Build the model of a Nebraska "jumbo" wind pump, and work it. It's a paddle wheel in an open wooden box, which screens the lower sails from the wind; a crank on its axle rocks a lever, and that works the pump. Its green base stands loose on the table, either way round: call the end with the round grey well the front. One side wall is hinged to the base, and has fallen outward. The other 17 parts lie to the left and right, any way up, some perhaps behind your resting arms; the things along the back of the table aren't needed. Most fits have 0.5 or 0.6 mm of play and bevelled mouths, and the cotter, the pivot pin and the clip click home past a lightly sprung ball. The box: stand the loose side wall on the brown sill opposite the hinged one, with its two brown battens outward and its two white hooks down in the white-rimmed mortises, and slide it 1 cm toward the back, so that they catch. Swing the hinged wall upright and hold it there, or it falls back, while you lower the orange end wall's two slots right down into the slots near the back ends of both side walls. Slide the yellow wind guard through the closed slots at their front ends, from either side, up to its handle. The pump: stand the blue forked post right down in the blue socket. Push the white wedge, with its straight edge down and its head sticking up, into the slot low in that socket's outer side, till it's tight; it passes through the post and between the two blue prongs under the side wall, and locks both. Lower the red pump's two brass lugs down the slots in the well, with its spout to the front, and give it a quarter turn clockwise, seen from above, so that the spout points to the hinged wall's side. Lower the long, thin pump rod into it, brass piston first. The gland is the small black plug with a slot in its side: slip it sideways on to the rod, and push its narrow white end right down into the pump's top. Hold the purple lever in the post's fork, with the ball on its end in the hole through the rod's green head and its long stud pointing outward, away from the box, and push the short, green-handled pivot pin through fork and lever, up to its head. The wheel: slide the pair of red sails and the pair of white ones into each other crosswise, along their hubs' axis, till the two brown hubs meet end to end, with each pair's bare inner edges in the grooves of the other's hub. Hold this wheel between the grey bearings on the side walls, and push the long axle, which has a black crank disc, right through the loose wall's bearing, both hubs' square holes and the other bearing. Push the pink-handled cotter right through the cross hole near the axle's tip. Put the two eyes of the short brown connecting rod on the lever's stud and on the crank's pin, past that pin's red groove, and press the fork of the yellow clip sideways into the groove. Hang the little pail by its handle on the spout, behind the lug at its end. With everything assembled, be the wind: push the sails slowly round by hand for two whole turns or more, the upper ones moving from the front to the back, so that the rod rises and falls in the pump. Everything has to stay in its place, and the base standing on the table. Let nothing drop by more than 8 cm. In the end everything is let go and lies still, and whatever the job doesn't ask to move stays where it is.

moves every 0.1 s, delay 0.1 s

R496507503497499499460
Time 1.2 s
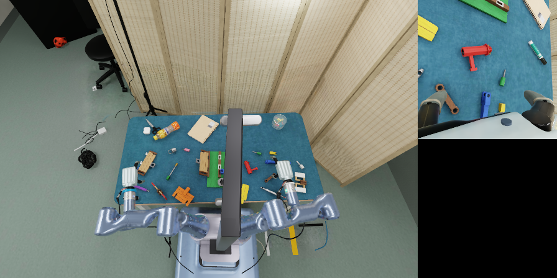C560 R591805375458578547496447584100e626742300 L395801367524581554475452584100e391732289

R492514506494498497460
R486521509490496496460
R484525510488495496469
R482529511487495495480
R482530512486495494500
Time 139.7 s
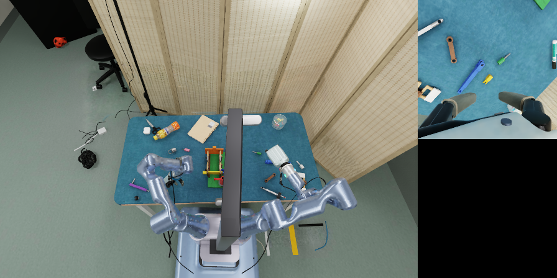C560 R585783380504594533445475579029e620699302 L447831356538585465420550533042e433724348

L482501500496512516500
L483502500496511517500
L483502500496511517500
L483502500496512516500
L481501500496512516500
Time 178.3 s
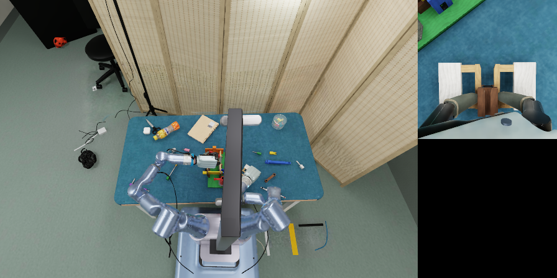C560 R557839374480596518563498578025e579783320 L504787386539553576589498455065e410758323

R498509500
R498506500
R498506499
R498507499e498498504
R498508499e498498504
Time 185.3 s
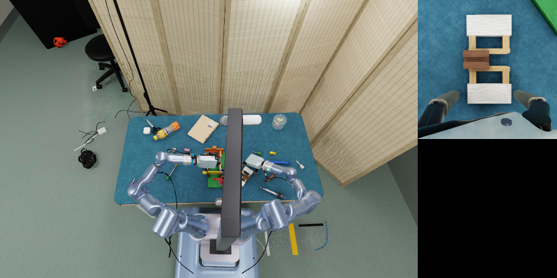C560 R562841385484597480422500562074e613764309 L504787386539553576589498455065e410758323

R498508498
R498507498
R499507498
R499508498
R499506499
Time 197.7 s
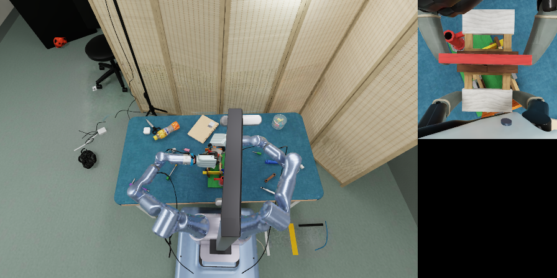C560 R507800399492596472409505540065e592732346 L503789388536553577591500458065e410758323

R498498501500500501514 L505496494
R499499501500500501505 L504496495
L504497496
L503497496
L503497496
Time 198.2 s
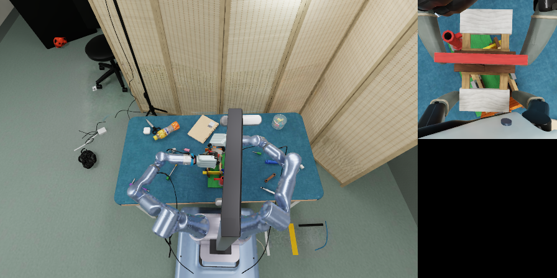C560 R507799399492596472408504540070e592732346 L503788387536553577590499457065e410758323

R500493503 L503497496
R500487505 L503497496
R501478508 L503498497
R501471511 L502501497
R499477510 L501504497
R497487506 L500504498
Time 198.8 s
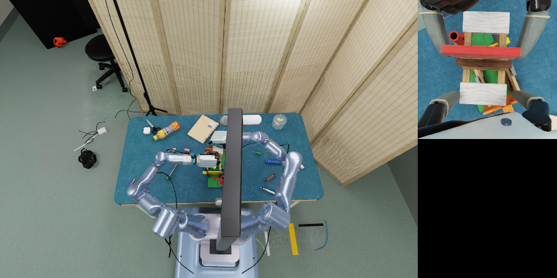C560 R508792401492596472408504540070e592729346 L504787386539552576590497456065e410758323

L496503506
L496502505
L496502505
L496502505
L496502506
L496502506
L496503505
L497502505
L497502505
L496502505
L496502505
R514499495503503499500 L497502505
R528497491506506498500 L497502505
R528499494506506498500 L497502505
R528498495506506499500 L496502505
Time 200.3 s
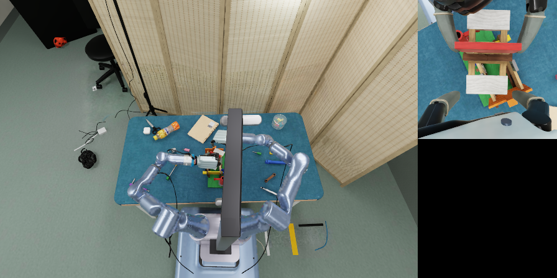C560 R514790400491597477410503544070e599724342 L505787385540553575589497455065e410758323

R531497491507507499500 L496502505
R536498491507508498500 L497502504
R536498492508508498500 L497502504
R536497491508508498500 L497502504
R535497490507507498500 L497501504
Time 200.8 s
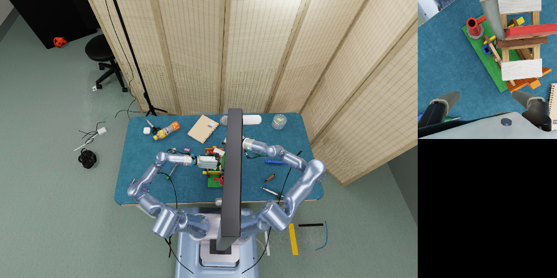C560 R529788396491599490416498555070e611718330 L505787385539553575589497455065e410758323

R535497491507508498500 L497501504
R535496490508508499500 L498501503
R534496491508508499500 L498501503
R535497490507508499500 L498501502
R535496490507508498500 L498501502
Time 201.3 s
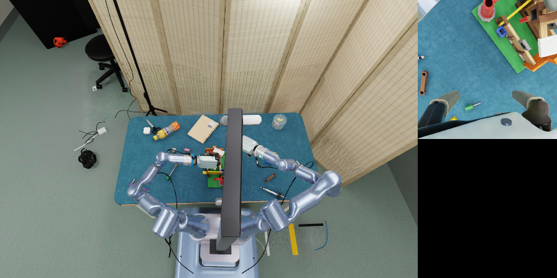C560 R546787391493600503424492564070e621715314 L505787385539553575589498455065e410758323

R534496490507508498500 L498501502
R534496491508507499500 L499497504500497501490
R535496490508508499500 L500493506500495501490
R534497489507508499500e506513459 L500491507501494501490
R533496489507507499500 L499492509501492501490
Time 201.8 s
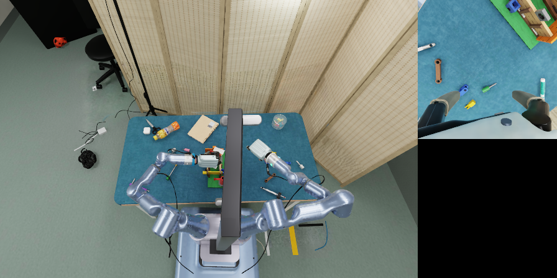C560 R565785386497598518434485573070e627721293 L505785387535553577592498460065e409757322

R535496490508507498500 L499492510501490501490
R533497490507508499500 L499492510501490501490
R532496490507508499500 L498498511501488501490
R529496491507507499500 L497503511501488501490
R525497492506506500500e475556462 L497505509501489501490
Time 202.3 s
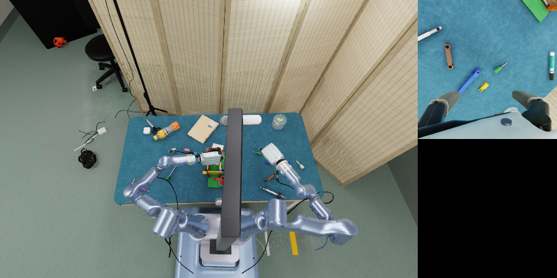C560 R582783381504595530442477578070e625736272 L506783391520553582597499477065e406755320

R514498495503504501500 L498502507501494501490
R504498498 L498507506501494501490
L497512507501492501490
Re498504500 L498513506501492501490
Re498505500 L498510506501494500490
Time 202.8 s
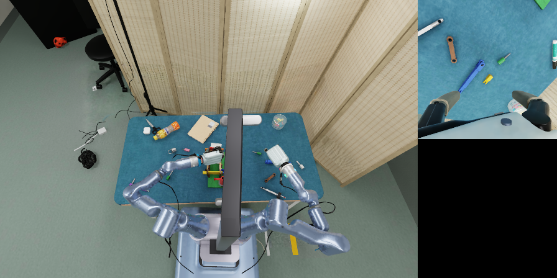C560 R585783380504595532445475580070e620747264 L505786393510553584599501487065e406755319

L498507505500495500490
L498507503500496500490
L498507503501496501490
L498507503501496500490
L498507503500496500490
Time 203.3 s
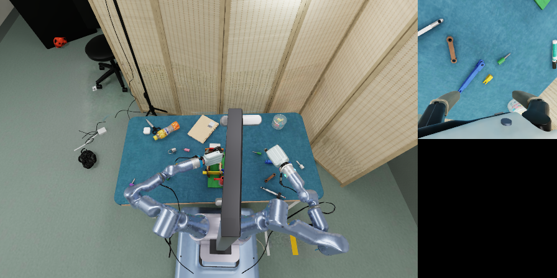C560 R585783380504594533445475580070e620748264 L505790395504552585600501495065e406756319

L499504503
L499502502
hold
L498500502
L498500501
L499500501
hold
L498500502
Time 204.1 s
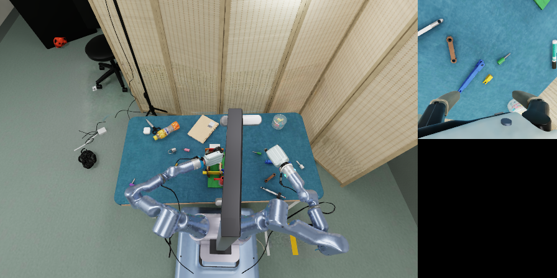C560 R585783380504594533445475580070e620748264 L505791395502553585600500498065e407758319

L499500502
L499500502
L498500501
L498500502
L498500502
L498511502
L497521502
L497521501500499500490
L498516501
L498514501
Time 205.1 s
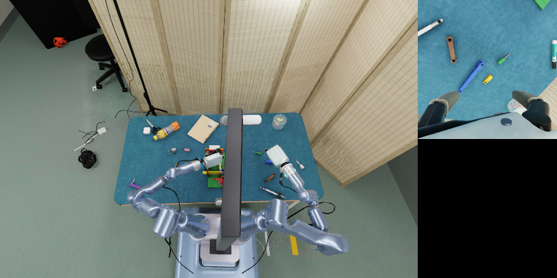C560 R585783380504594533445475580071e620748264 L504797395502552586600501497065e409763316

L497514501
L497511501
L498509501
L498508501
L498508502
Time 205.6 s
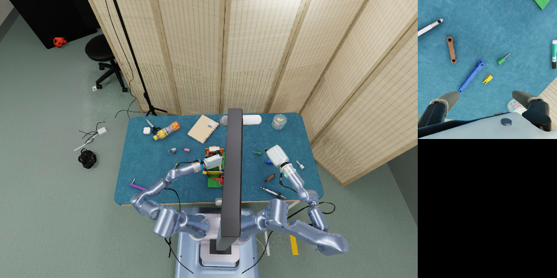C560 R585783380504594533445475580071e620748264 L504802395502552586600501497065e411768313

L497508502
L498507501
L498505501
L498503501
L498501501
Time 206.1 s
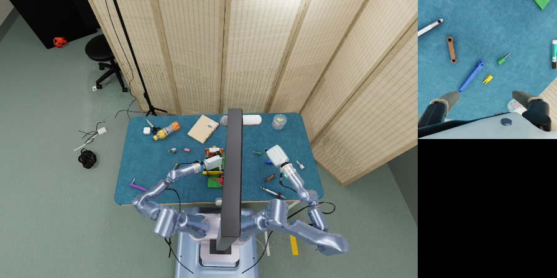C560 R585783380504594533445475580071e620748264 L504805395502552585600501497065e413770312

L498501501
L498501501
L498501501
L498501501
L498501501
L498501501
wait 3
L500502501
L500505500
L501507500
L501507500
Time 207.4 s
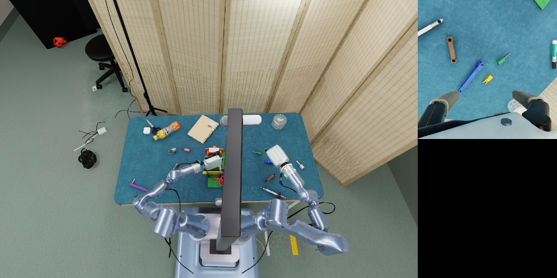C560 R585783380504594533445475580071e620748264 L504807396501552586600501498065e413771312

L500506500
L500503499
hold
hold
hold
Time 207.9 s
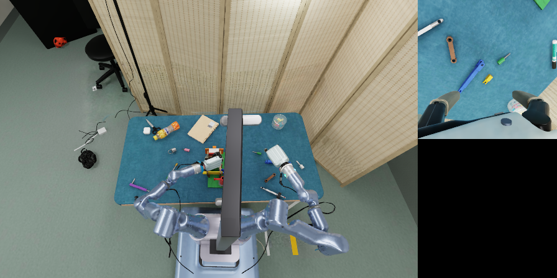C560 R585783380504594533445475580071e620748264 L504808396501552586600501498065e415773311

L501503500
L501507500
L500509500
L500508500
L500506500
L500506500
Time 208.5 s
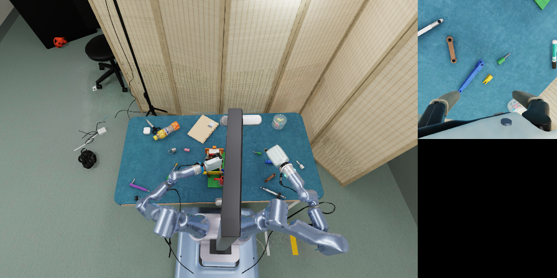C560 R585783380504594533445475580071e620748264 L504812396501552586600501498065e417775310

L500507500
L500506500
L500503500
hold
hold
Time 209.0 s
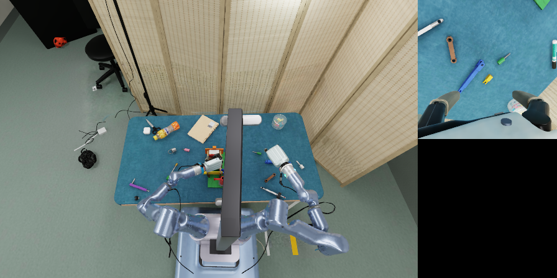C560 R585783380504594533445475580071e620748264 L504814396501552586600501498065e418776309

hold
R503506495499503503482
R506512491498506506482
R509519485497509509490
R510522482497511511500
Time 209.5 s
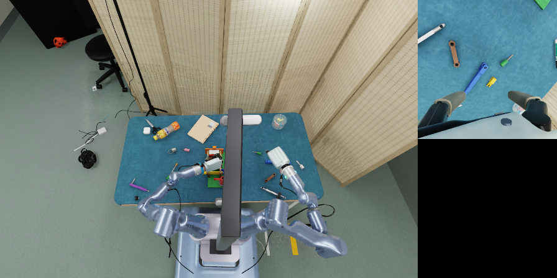C560 R587786378501595531451474583057e617750260 L504814396501552586600501498065e418777309

R511525480496513513500
R511526479496513514500
R512526478496514514500
R512526478496514514500
R512527478496514513500
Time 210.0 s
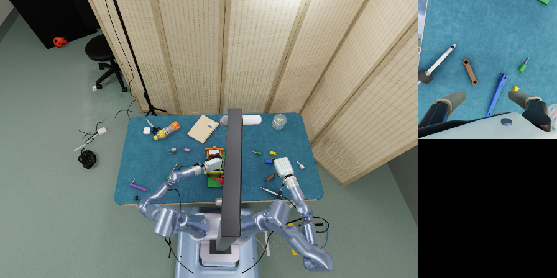C560 R593798368486596526476472593057e604759249 L504814396501552586600501498065e418777309

R512527478496514514500
R511527478496513514500
R512526478496513513500
R511526478496514513500
R511527479496514513500
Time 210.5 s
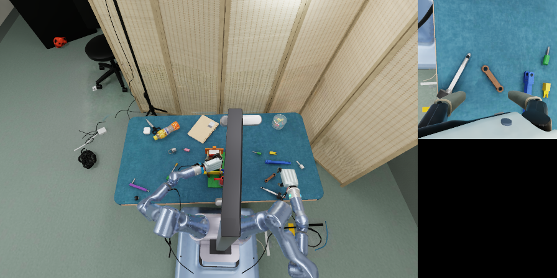C560 R600812356470592524507477597057e588764241 L504814396501552586600501498065e418777309

R512527479496514514500
R513526478496514514500
R512526479496513513500
R510523481496511511500
R506516487497508508500
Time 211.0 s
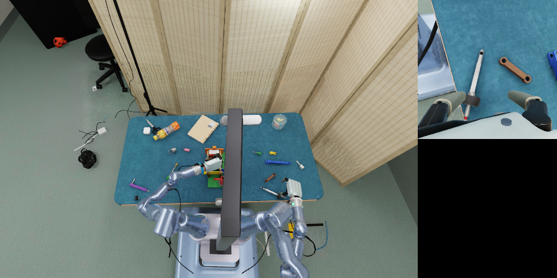C560 R606824346455586526533489594057e581765239 L504814396501552586600501498065e418777309

R505513489498507506500
R505513490498506506500
R506512490498506506500
R504509493499505505500
R503507495499503503500
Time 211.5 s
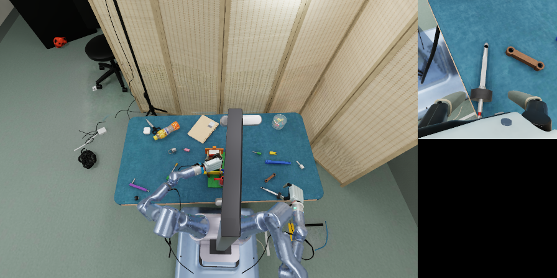C560 R609829342450582528543495590057e580765238 L504814396501552586600501498065e418777309

R502506495499503503500e503497499
R502505495499503503500
R502506495499503503500
R503507495499503503500
R502506495499503503500
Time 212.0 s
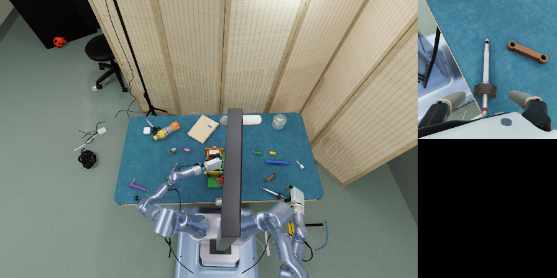C560 R610832340448580529547498588057e580764238 L504814396501552586600501498065e418777309

R501504497
R500502499
hold
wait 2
R499510500
R498518501
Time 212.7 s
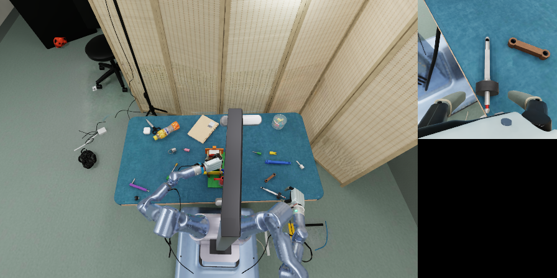C560 R611834339447580530549500587057e580765238 L504814396501552585600501498065e418777309

R497518502
R498514502
R499508501
R498505503
R496505503e503501502
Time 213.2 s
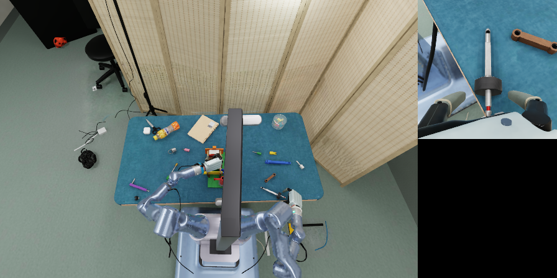C560 R610841339447579530549500587057e576771242 L504814396501552585600501498065e418777309

R496507503e503501501
R495506503
R496506502
R495506503
R496505502
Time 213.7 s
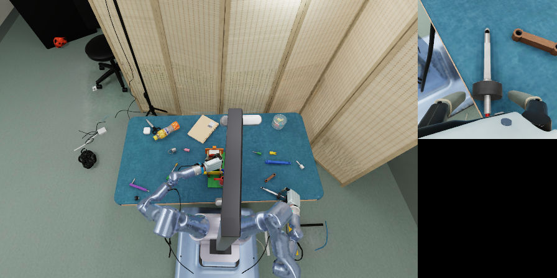C560 R608844340447579530550500587056e576771242 L504814396501552585600501498065e418777309

R498502502500499500460
R499501500500499500460
R499500500500499500465
R500500500500500499465
R501500500500500499465
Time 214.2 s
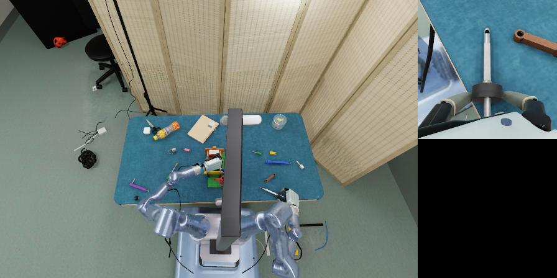C560 R607844341447579530549500587039e575772243 L504814396501552585600501498065e418777309

Re503498499
hold
hold
hold
R499495500
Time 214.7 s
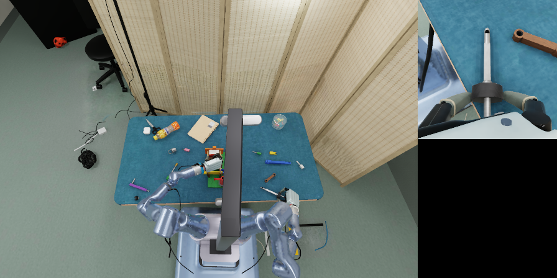C560 R607844341447580530549500587039e576771243 L504814396501552585600501498065e418777309

R500489500
R500479499
R501474499
R500483499
R500495498
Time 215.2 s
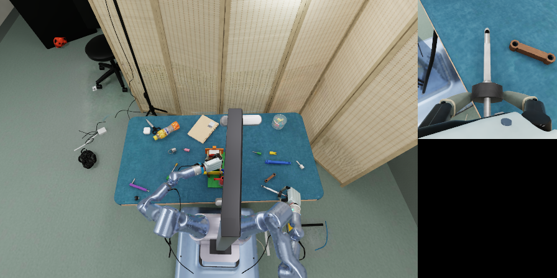C560 R607836341448580530549499587039e580766239 L504814396501552585600501498065e418777309

hold
hold
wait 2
R495499511501498502490
R489498521502496503490
R483498528502495504490
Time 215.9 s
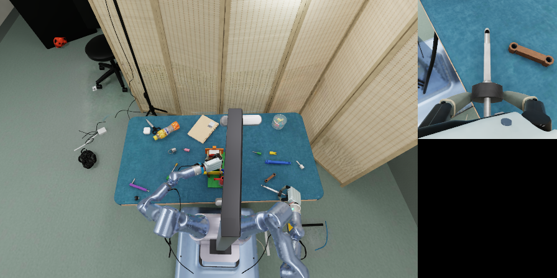C560 R606836343446579530548500588039e582765240 L504814396501552585600501498065e418777309

R480498530502494504490
R483498525502495503490
R482498525502495503490
R481498527501495504490
R479497527501494504490
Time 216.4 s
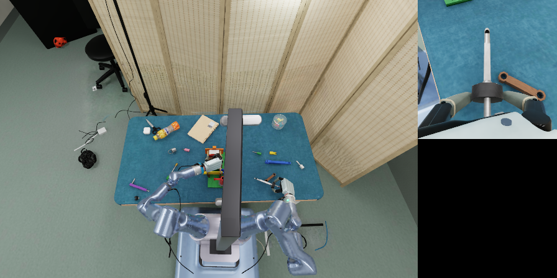C560 R597834356438574527540500592039e592768247 L504814396501552585600501498065e418777309

R478497526501493503490
R476497527500493503490
R477497525500494503490
R476497524500494502490
R474496525500493502490
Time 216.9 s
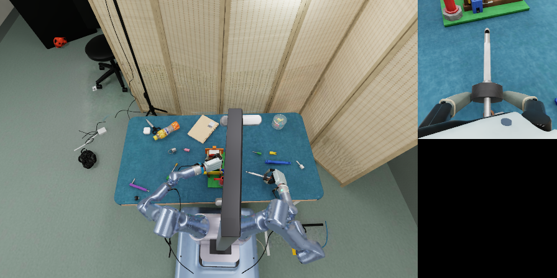C560 R585833369431570521530501595039e604769259 L504814396501552585600501498065e418777309

R475496523500493502490
R475496522500494501490
R474496523499494501490
R473495522499493501490e517495537
R473494521499493500490
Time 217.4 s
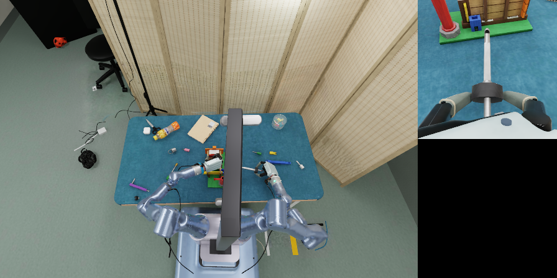C560 R570830381427567511518503598039e612768276 L504814396501552585600501498065e418777309

R473495521499493499490
R473494521500494499490
R476494518500494498490
R480494515500495498490
R484495513500496498490
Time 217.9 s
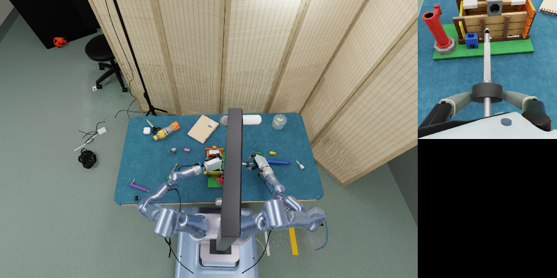C560 R559828389427568504509504600039e616766292 L504814396501552585600501498065e418777309

R487496511499497498490
R492498507
R493498506500498499490
R494498505
R494497506501499499490
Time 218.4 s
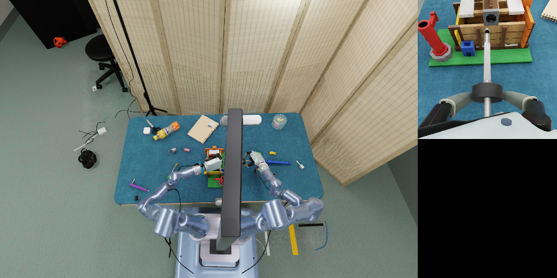C560 R553826393428570500504504600039e616763302 L504814396501552585600501498065e418777309

R495498505500499498490e501493514
R493498504e501491516
R494497505501498498490
R495498504
R498499502
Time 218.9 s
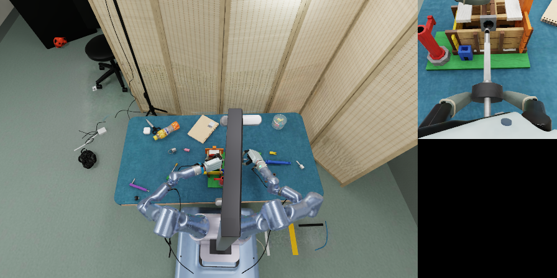C560 R550825395429571499503504600039e616761306 L504814396501552585600501498065e418777309

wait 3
R499500501
R497501501500501500490
R497501501
R498500500
hold
